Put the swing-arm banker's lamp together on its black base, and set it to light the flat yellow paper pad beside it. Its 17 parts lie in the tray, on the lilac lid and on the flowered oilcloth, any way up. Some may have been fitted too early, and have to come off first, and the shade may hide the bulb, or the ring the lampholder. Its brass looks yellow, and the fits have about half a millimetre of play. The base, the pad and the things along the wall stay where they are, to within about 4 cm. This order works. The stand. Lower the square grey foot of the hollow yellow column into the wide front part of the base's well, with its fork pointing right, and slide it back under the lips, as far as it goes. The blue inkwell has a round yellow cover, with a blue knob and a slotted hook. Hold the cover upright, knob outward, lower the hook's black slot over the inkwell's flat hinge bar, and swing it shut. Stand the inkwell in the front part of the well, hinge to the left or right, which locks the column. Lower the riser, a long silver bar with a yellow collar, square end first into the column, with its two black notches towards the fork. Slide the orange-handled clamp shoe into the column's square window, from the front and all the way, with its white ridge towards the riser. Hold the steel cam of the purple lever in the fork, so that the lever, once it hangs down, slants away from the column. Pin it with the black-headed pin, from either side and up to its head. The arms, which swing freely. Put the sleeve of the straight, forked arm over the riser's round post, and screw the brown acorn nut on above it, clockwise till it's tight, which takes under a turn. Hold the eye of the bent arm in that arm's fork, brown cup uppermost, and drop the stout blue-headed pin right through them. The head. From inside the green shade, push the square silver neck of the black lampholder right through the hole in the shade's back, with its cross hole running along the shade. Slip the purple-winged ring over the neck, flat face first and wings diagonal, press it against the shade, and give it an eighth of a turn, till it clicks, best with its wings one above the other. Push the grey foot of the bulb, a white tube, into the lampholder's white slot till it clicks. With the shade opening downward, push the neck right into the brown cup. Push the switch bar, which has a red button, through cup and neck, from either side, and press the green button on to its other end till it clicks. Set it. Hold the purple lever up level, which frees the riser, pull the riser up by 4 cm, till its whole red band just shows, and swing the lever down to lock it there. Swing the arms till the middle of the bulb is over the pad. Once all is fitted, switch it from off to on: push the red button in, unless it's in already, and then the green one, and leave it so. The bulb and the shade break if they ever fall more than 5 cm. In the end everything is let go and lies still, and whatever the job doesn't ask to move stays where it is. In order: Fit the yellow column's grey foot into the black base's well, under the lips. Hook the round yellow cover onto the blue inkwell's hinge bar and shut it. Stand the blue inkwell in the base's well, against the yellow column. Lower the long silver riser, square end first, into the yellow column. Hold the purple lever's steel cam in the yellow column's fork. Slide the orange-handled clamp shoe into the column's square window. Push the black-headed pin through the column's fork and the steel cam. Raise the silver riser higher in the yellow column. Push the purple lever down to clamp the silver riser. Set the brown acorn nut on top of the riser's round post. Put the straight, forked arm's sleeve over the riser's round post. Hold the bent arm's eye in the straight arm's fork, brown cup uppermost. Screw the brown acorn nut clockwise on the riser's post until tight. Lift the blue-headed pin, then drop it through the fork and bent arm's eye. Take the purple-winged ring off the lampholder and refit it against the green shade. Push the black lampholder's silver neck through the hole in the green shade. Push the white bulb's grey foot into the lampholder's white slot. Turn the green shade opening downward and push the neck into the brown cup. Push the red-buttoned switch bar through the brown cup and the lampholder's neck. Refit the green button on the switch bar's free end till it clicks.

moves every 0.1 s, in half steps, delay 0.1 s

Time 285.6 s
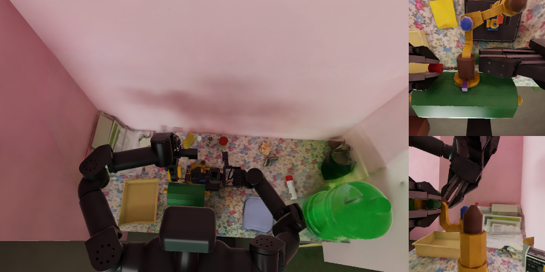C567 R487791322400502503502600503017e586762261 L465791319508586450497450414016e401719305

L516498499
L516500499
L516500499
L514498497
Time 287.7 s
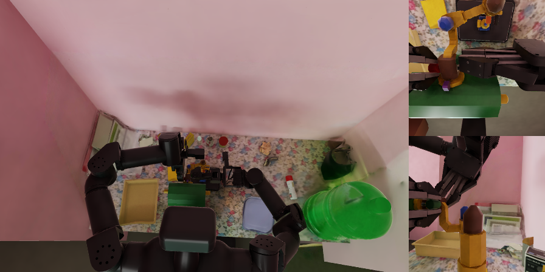C567 R488790322400501503501600503017e586762260 L473791318508586450497450414016e407719308

R528502500 L500500500500500500490
R525506497
R524506493500500500490
R524506493
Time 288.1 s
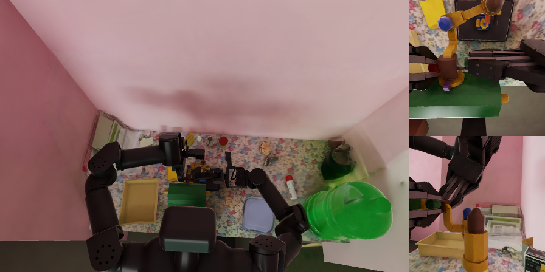C567 R492790321400501503501600504017e588761260 L473791318508586449497450414016e407719308

R518506496
R508506494 Le503488503
R501506490499498499490 Le503486503
R499506487 L499498504
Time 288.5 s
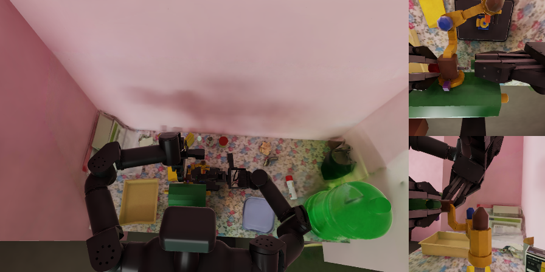C567 R494790320400500502500600503017e589760258 L473791318508586449497449414016e408718308

R497506489
R500506494
R504506499
R507504501
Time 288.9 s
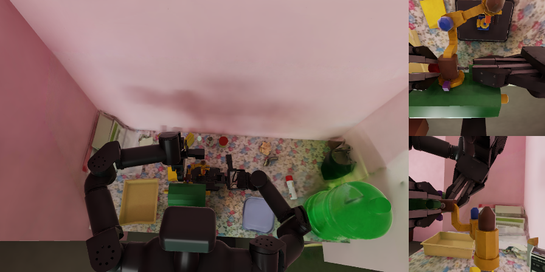C567 R493790318400500501500600503017e590761258 L473791318508586449497449414016e408717308

R507504501
R504504501
R504504501
R504504501
R504504501
R504504501
R504504501
R504504501
R504502501
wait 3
